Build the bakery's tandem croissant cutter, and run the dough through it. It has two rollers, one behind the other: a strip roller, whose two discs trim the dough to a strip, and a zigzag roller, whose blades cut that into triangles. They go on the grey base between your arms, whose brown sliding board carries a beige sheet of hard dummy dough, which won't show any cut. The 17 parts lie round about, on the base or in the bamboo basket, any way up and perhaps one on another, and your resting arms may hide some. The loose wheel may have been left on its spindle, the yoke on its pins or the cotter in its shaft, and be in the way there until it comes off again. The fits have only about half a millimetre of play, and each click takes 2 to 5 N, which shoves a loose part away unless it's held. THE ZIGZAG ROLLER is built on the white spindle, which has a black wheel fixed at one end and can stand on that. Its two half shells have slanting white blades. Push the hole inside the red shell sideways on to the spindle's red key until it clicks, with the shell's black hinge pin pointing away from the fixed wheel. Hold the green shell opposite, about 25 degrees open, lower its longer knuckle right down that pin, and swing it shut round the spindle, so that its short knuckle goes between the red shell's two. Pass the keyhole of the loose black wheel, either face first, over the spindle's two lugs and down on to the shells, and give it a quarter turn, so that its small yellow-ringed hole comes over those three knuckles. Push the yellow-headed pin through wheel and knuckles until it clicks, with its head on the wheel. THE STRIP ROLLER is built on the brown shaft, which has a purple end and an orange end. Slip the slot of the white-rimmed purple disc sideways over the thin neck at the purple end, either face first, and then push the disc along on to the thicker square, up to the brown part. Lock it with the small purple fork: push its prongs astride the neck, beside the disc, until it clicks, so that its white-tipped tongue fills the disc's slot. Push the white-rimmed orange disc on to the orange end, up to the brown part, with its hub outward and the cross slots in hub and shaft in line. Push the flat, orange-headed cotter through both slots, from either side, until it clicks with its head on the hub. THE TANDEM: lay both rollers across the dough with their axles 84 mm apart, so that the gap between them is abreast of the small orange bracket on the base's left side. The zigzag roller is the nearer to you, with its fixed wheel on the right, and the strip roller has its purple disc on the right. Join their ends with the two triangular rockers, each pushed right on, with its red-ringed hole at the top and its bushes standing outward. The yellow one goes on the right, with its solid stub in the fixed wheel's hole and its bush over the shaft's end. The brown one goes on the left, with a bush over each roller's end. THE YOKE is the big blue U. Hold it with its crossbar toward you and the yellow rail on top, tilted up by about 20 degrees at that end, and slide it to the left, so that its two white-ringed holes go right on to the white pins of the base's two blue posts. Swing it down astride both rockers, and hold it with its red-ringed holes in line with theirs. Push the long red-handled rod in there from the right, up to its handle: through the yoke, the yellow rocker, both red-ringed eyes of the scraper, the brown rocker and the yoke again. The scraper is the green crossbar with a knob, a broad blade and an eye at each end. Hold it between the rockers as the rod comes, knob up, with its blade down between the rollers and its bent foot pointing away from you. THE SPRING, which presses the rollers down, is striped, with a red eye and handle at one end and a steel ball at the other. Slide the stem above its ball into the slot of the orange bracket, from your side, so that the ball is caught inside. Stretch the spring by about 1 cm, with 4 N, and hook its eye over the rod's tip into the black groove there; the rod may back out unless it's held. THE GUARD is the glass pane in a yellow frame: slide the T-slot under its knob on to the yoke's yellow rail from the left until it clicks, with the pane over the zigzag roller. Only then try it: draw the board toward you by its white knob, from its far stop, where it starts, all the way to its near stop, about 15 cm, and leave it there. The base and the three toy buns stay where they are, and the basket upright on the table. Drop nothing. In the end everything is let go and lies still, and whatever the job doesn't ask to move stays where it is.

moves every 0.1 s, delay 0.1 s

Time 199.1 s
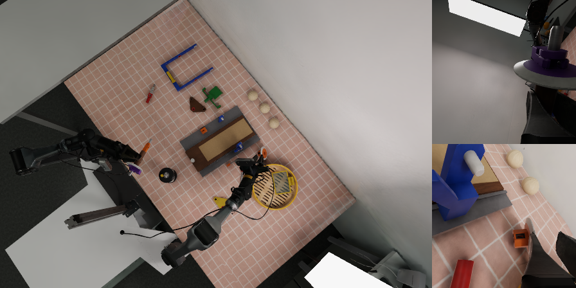C582 R555834286542551575581442494025 L429771277592490462497595468020

R498505505500493498500
R498502506501495499500
R498499506502497499500
R498497506503498500500
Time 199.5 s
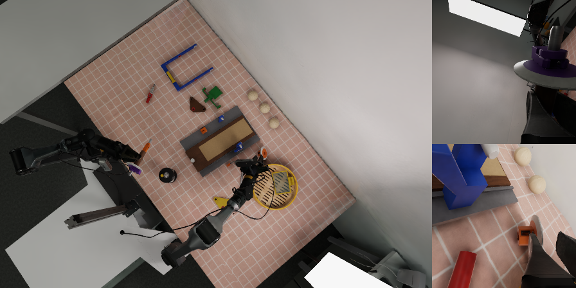C582 R555837286540552575580440500025 L429771277592490462497595468020

R498497506503498500500
R498497506503498500500
R498497506503498501500
R499497505503499501500
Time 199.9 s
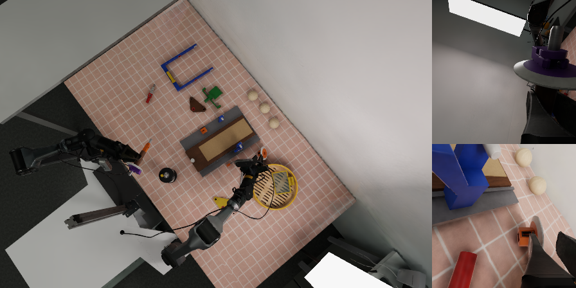C582 R555837287539552576580440500025 L429771277592490462497595468020

R499497503
hold
hold
hold
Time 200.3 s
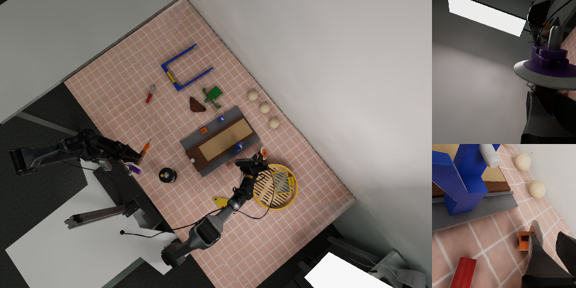C582 R554836288538550578580440499025 L429771277592490462497595468020

hold
R505504507
R508507512
R508508513
R505509512
R504508510
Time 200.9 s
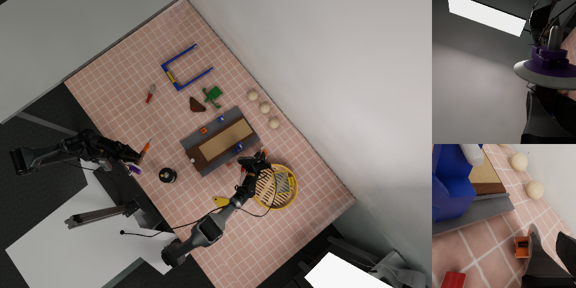C582 R558837291538549578581441497025 L429771277592490462497595468020

R503508509497501499500
R504508507497501499500
R503507505497501499500
R503507504
